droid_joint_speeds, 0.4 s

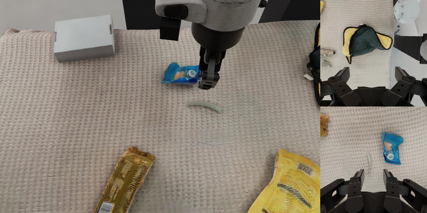R joints 3 4 12 -144 -1 149 70, 448 -123 111, 0 1 -100, -99 15 0, 36. L joints 0 -41 -1 -153 -1 113 45, 331 241 309, 1 0 -100, -100 0 -1, 85. Camera 740 -206 549, -45 0 -89, 0 100 0

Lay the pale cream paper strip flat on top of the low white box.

[0.02, 0.14, -0.02, 0.02, -0.07, 0.11, 0.08, 0.58, 0.00, 0.00, 0.00, 0.00, 0.00, 0.00, 0.00, 0.00]
